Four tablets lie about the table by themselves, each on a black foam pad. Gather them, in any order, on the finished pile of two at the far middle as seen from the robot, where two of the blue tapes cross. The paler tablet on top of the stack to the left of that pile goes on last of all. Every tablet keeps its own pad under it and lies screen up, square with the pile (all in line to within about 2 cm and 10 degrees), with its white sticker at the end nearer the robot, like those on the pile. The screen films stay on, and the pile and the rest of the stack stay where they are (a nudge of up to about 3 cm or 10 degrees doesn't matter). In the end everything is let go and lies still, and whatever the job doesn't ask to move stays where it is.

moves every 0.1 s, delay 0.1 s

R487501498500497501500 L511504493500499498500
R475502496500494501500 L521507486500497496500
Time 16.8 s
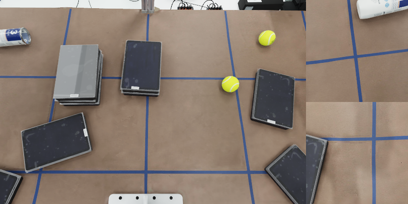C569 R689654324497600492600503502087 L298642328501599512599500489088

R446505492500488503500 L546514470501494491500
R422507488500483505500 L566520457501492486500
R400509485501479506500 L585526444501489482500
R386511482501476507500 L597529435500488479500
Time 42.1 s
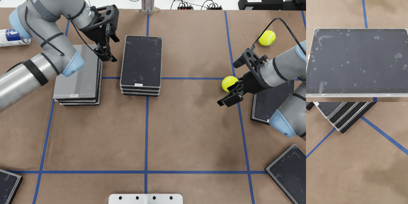C569 R569671316458591497558529576087 L467664361540591498496499400088

R612508425514459493500
R612508425513459493500
R612508426512458493500
R612508426511458493500
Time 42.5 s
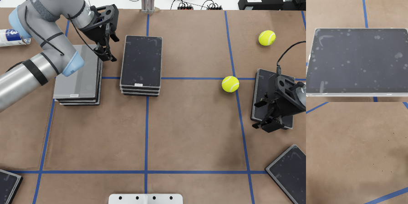C569 R596673298465593495530516594087 L467664362540592498496500400088

R613508425510458493500
R613508425510457494500
R613508425509457494500
R613508425508457495500
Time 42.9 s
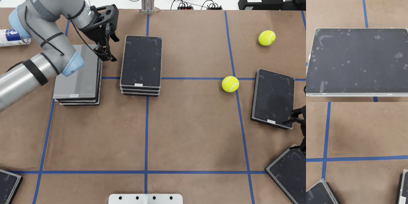C569 R623675280472596493496506600087 L467664362540592498496500400088

R612508425507457495500
R611508426506458495500
R598509436505463495500
R584509446504469496500
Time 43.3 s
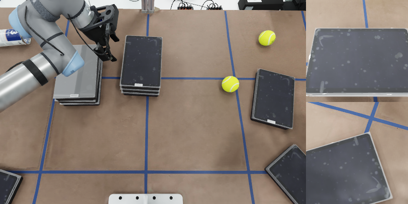C569 R650677263479597491462501592087 L467664362540592498496500400088

R559507463503478497500
R538505476502486498500
R522503486501492499500
R512502493500496499500
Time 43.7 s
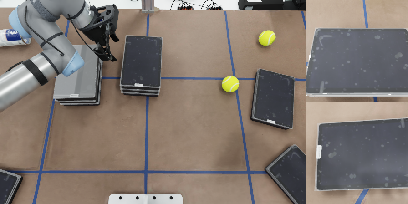C569 R665678253484598490443499582087 L467664362540592498496500400088

R507502496
R504502497
R503502498
R502501499
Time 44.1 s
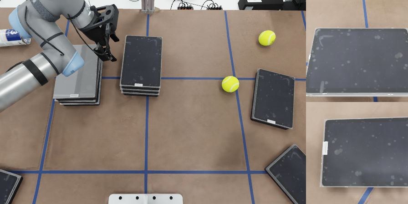C569 R667679252484598490441499581087 L467664362540592498496500400088

hold
hold
hold
hold
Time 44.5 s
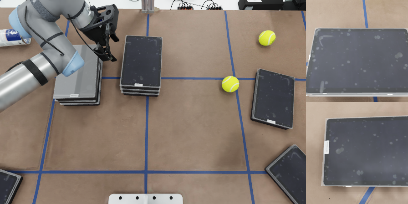C569 R668679251485598489441500581087 L467664362540592498496499400088

hold
R498507500
R498515500
R497531500
R496544501
R497548501
R497547502
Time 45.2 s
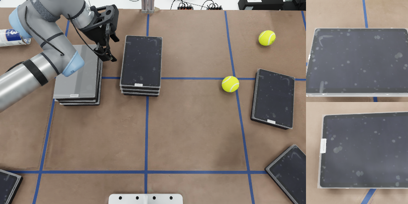C569 R668685251485598489441500581087 L467664362540592498496499400088

R498538501
R498529501
R497527500
R496528499
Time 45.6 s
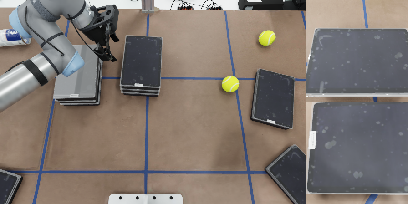C569 R667695251485598489441500581087 L467664362540592498496499400088

R496522499
R496516499
R496510499
R497505499
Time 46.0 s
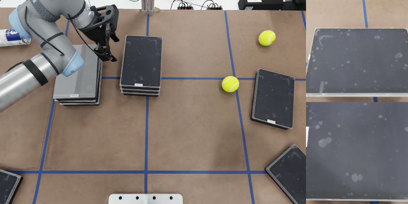C569 R667700251485598489441500581087 L467664362540592498496499400088

R475495476500512502500
R454486453499524504500
R442487441499534504500
R435491435498541504500
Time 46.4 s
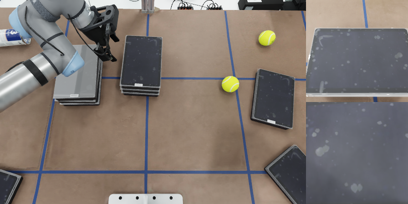C569 R662700247484598491448499585087 L467664362540592498496499400088

R432494440499540503500
R431496446499539502500
R427497452500538501500
R424497457500538500500
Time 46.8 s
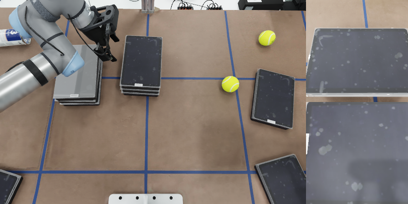C569 R647699232480598496477499597087 L467664362540592498496499400088

R427498468500535500500
R432498477500532499500
R462499489500519499500
R490500497500507499500
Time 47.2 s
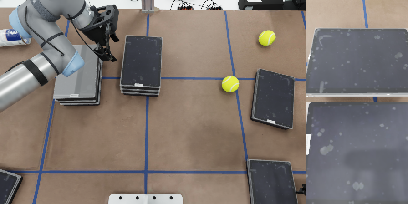C569 R631699224481598502506499600087 L467664362540592498496499400088

R507500501
R515500502
R512500502
R506500501
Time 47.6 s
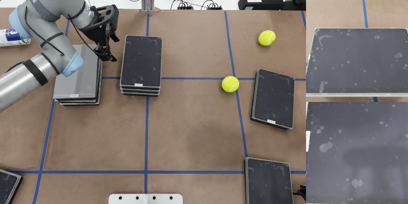C569 R629699223481598503511499599087 L467664362540592498496499400088

hold
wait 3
R500504499500501501500
R500508498500503501500
R499508499500503501500
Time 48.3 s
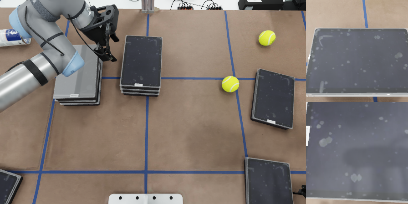C569 R631699224481598502510499600087 L467664362540592498496499400088

R497507499500503501500
R463499496500514500500
R430491493500525500500
R400490496500541501500
